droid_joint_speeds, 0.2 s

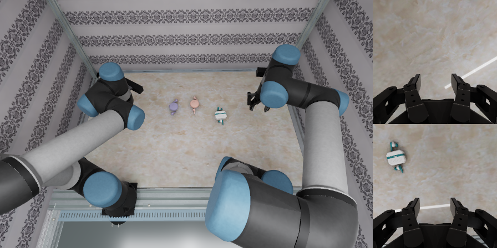R joints -203 -116 128 -102 -90 -17, 327 -301 228, 0 0 -100, -11 -99 0, 50. L joints -209 -106 135 -118 -90 3, 349 267 147, 0 1 -100, -53 -85 -1, 50. Camera -155 -2 951, 49 1 -87, 0 -100 -2

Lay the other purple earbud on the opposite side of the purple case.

done
